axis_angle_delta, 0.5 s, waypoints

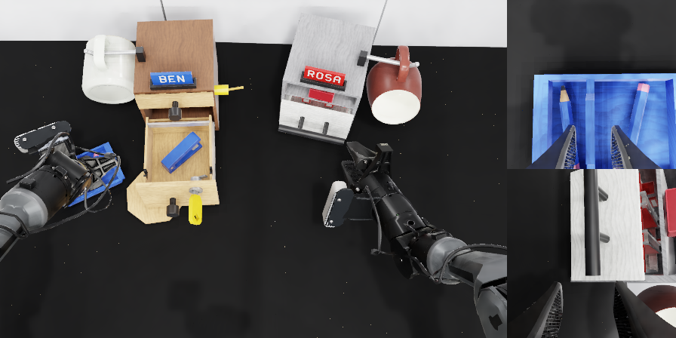R 400 -186 64, 87 29 -41, 46 -15 87, 34. L 383 283 30, 38 20 -90, 44 -90 -1, 24. Camera 22 -14 884, 40 -1 -92, -2 -100 0

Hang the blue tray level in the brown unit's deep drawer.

right position: 0.0 0.0 0.0; rotation: -0.83 0.45 0.32 0.1; gripper: 3.4
left position: 0.1 0.1 -0.4; rotation: -0.59 -0.56 0.58 0.7; gripper: 2.3
